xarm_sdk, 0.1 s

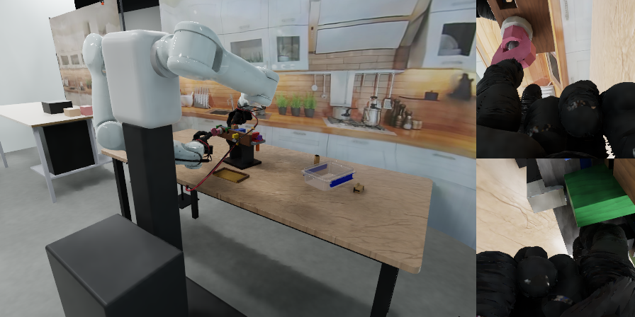R 520 86 164, -48 32 -82, -76 -61 21, 0, tips 6 -142 186, -3 -153 183, 6 -121 124, 17 -127 123, 27 -118 106. L 407 121 156, 93 -8 36, 22 92 -34, 19, tips -1 121 194, -9 154 198, 3 115 136, 20 117 137, 34 114 113. Camera -528 -766 485, 75 57 -34, 60 -80 0
right.set_servo_cartesian([520.4, 85.6, 163.8, 165.4, 32.4, -59.3])
right.set_gripper_position(0)
right.move_thumb(6.1, -142.4, 186.2)
right.move_index(-3.2, -152.9, 183.3)
right.move_middle(5.7, -121.1, 123.5)
right.move_ring(17.4, -126.6, 123.3)
right.move_little(27.3, -118.5, 105.6)
left.set_servo_cartesian([406.9, 120.7, 156.1, -42.9, 60.4, -52.1])
left.set_gripper_position(173)
left.move_thumb(-1.0, 121.0, 194.4)
left.move_index(-9.2, 154.0, 198.3)
left.move_middle(3.2, 114.8, 136.1)
left.move_ring(20.3, 117.0, 137.0)
left.move_little(33.5, 113.8, 112.7)

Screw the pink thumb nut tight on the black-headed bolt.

right.set_servo_cartesian([520.4, 85.6, 163.8, 165.4, 32.4, -59.2])
right.move_index(-3.4, -153.4, 183.7)
right.move_middle(5.6, -121.1, 123.4)
left.set_servo_cartesian([405.2, 113.4, 155.1, -43.8, 60.0, -53.3])
left.set_gripper_position(200)
left.move_thumb(-0.6, 121.3, 194.2)
left.move_index(-9.0, 153.6, 198.1)
left.move_middle(3.1, 114.8, 136.0)
left.move_little(33.5, 113.8, 112.6)
